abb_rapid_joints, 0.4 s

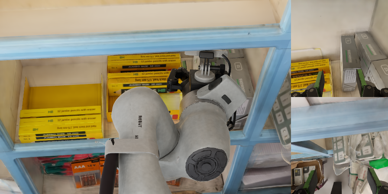R joints -3 -63 -8 -159 -4 125 -7, 350 -365 307, 50 0 -87, 1 -100 1, 88. L joints 50 -63 -98 -135 -9 183 -66, 496 -134 162, 92 -3 -39, -3 -100 1, 59. Camera -130 -36 941, 57 2 -82, 4 -100 0
T_ROB_R: MoveAbsJ [-2.9,-63.2,-8.2,-159.4,-4.3,125.5,-6.6], vmax, fine, tool0;
T_ROB_R: g_MoveTo 87.6;
T_ROB_L: MoveAbsJ [50.1,-63.0,-98.4,-135.3,-9.2,182.5,-65.6], vmax, fine, tool0;
T_ROB_L: g_MoveTo 58.8;

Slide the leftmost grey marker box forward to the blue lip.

T_ROB_L: MoveAbsJ [59.4,-59.8,-102.1,-128.4,-6.1,185.5,-62.3], vmax, fine, tool0;
T_ROB_L: g_MoveTo 59.2;
